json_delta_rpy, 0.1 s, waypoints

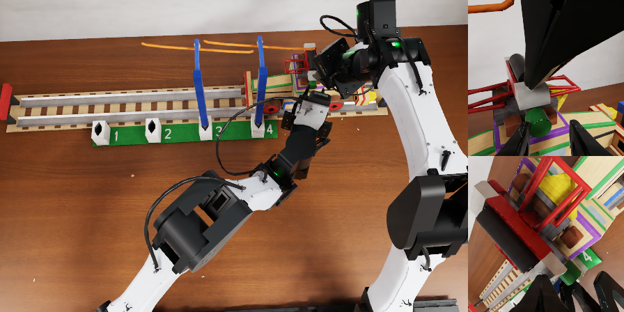R 492 -174 197, 44 35 -82, -64 -52 -57, 0. L 468 -171 160, 94 -33 4, -33 -94 2, 29. Camera 29 22 899, 37 -1 -93, -4 -100 0

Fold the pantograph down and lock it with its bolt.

{"right": {"position": {"x": 0.7, "y": 0.2, "z": 19.8}, "rotation": {"roll": 2.8, "pitch": -3.3, "yaw": 0.4}}, "left": {"position": {"x": -0.1, "y": 6.5, "z": 0.6}, "rotation": {"roll": 1.0, "pitch": -0.8, "yaw": 0.0}, "grip": 0.30}}
